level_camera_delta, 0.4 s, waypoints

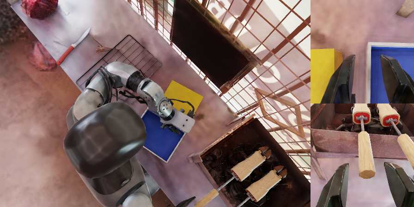R 122 698 -125, 79 29 53, 57 -7 -82, 42. L 93 816 118, 48 81 -33, -55 0 -83, 31. Camera 867, 0 97 25, 100 0 0

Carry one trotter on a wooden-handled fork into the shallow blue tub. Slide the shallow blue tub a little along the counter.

R516505512500500499499 L503518498500500500499
